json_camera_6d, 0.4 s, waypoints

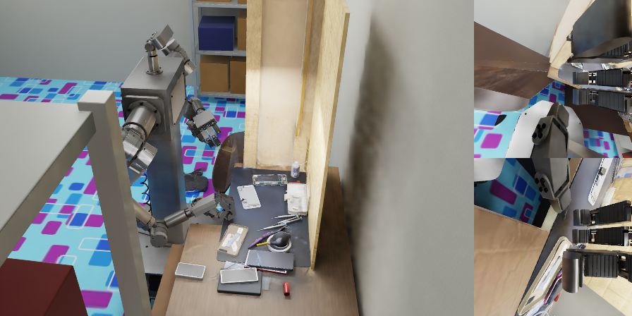R -45 249 1899, 59 70 41, -77 33 55, 17, tips -61 -78 127, -61 -98 123, -38 -115 122, -6 -90 63. L -126 -71 2193, 22 83 52, 64 28 -72, 21, tips -57 92 118, -57 116 114, -34 142 123, -11 105 31. Camera 1291, 0 -83 -56
{"right": {"position": [-0.045, 0.249, 1.899], "rotation": [-0.250, 0.639, -0.727, -0.768, 0.327, 0.551], "gripper": 0.017, "thumb": [-0.061, -0.078, 0.127], "index": [-0.061, -0.098, 0.123], "middle": [-0.038, -0.115, 0.122], "ring": [-0.006, -0.090, 0.063]}, "left": {"position": [-0.126, -0.071, 2.193], "rotation": [0.738, -0.486, 0.468, 0.638, 0.279, -0.717], "gripper": 0.021, "thumb": [-0.057, 0.092, 0.118], "index": [-0.057, 0.116, 0.114], "middle": [-0.034, 0.142, 0.123], "ring": [-0.011, 0.105, 0.031]}}

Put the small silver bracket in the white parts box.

{"right": {"position": [-0.042, 0.247, 1.896], "rotation": [-0.248, 0.640, -0.728, -0.768, 0.328, 0.550], "gripper": 0.010, "thumb": [-0.061, -0.081, 0.123], "index": [-0.059, -0.093, 0.117], "middle": [-0.035, -0.109, 0.117], "ring": [-0.006, -0.090, 0.064]}, "left": {"position": [-0.126, -0.071, 2.193], "rotation": [0.738, -0.485, 0.468, 0.638, 0.279, -0.717], "gripper": 0.022, "thumb": [-0.057, 0.093, 0.118], "index": [-0.057, 0.116, 0.114], "middle": [-0.034, 0.141, 0.123], "ring": [-0.011, 0.105, 0.031]}}
